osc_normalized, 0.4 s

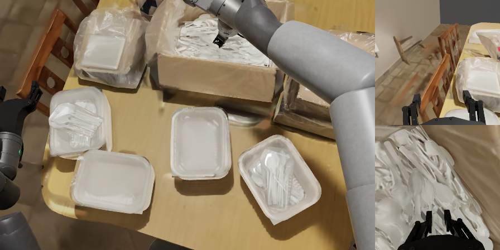R 650 -244 84, 35 -10 -93, 51 -81 28, 21. L 593 285 237, 95 -16 -26, -16 -99 0, 72. Camera 141 -48 916, 33 -2 -94, -30 -95 -9

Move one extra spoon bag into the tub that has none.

[-0.062, 0.000, 0.194, -0.016, 0.017, 0.030, -0.70, 0.000, 0.000, 0.000, 0.000, 0.000, 0.000, -1.00]
